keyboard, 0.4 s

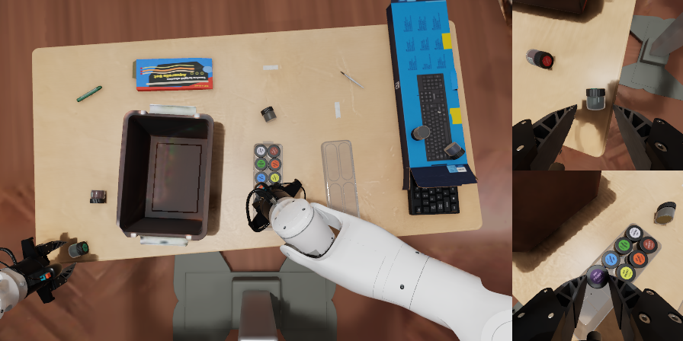R 33 817 9, -27 92 29, 73 0 69, 31. L -459 827 -138, 17 96 23, 27 18 -95, 53. Camera 875, 1 100 9, 100 -1 0

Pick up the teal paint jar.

R> a2 f11 w3 x31 L> d2 f19 w3 x3
